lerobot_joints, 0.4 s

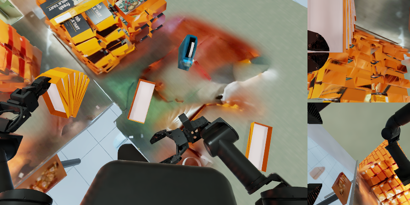R joints 9 -30 31 -95 -17 10 83, 114 5 199, -45 89 -9, 78 34 -53, 105. L joints 20 31 34 -97 128 40 31, 432 449 274, 83 -23 -51, 49 -14 86, 2. Camera 150 1 973, 24 -1 -97, -2 -100 0
{"right_j1.pos": 9.2, "right_j2.pos": -30.0, "right_j3.pos": 31.3, "right_j4.pos": -95.4, "right_j5.pos": -17.4, "right_j6.pos": 10.1, "right_j7.pos": 82.9, "right_grip.pos": 100, "left_j1.pos": 20.1, "left_j2.pos": 31.0, "left_j3.pos": 34.0, "left_j4.pos": -97.4, "left_j5.pos": 128.2, "left_j6.pos": 39.9, "left_j7.pos": 30.9, "left_grip.pos": 2}

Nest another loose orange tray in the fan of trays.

{"right_j1.pos": 9.2, "right_j2.pos": -30.0, "right_j3.pos": 31.3, "right_j4.pos": -95.4, "right_j5.pos": -17.4, "right_j6.pos": 10.1, "right_j7.pos": 82.9, "right_grip.pos": 100, "left_j1.pos": 19.5, "left_j2.pos": 31.2, "left_j3.pos": 33.5, "left_j4.pos": -95.9, "left_j5.pos": 127.3, "left_j6.pos": 40.8, "left_j7.pos": 28.6, "left_grip.pos": 36}
